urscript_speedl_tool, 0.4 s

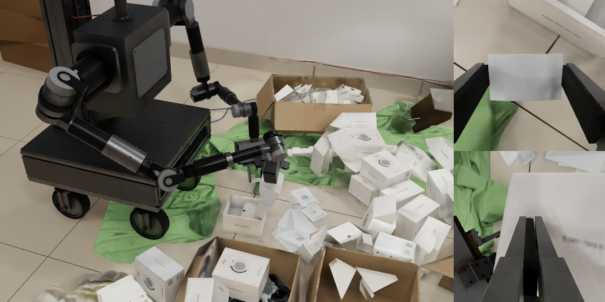R 180 1132 1515, 13 86 49, -22 51 -83, 0. L 117 1249 1632, 6 97 -24, -96 -1 -26, 44. Camera 1387, 0 56 83, 100 0 0

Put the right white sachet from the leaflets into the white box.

speedl(in_tool([0.000, 0.000, 0.000, 0.00, 0.00, 0.00]), a=5) # right
rq_move(255) # right
speedl(in_tool([0.055, 0.071, -0.084, 0.07, 0.31, -0.55]), a=5) # left
rq_move(131) # left
